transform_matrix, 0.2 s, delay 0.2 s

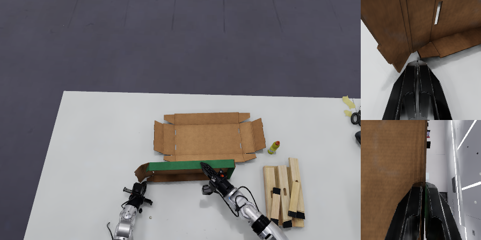R 346 -27 156, 74 67 -3, 5 -2 100, 3. L 311 204 13, 83 -26 -50, -30 -95 -1, 0. Camera 42 37 1137, 45 2 -89, 1 -100 -2
right matrix: -0.671 0.053 0.740 0.346 0.740 -0.016 0.672 -0.027 0.048 0.998 -0.028 0.156; gripper: 0.003
left matrix: 0.476 -0.300 0.827 0.311 -0.157 -0.954 -0.256 0.204 0.865 -0.009 -0.501 0.013; gripper: 0.000

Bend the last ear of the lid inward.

right matrix: -0.666 0.074 0.742 0.345 0.744 -0.008 0.668 -0.028 0.055 0.997 -0.050 0.151; gripper: 0.000
left matrix: 0.482 -0.313 0.818 0.320 -0.162 -0.950 -0.268 0.187 0.861 -0.003 -0.508 0.019
